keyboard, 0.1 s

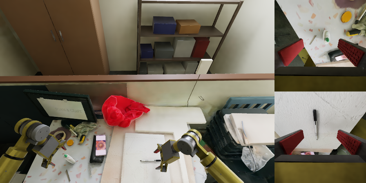R 131 869 257, -37 93 -1, 2 0 -100, 83. L -443 827 260, 0 100 -2, 32 2 95, 83. Base. Camera 983, 1 72 70, 100 -2 0

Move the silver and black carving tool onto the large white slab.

B 5 -1 0.0
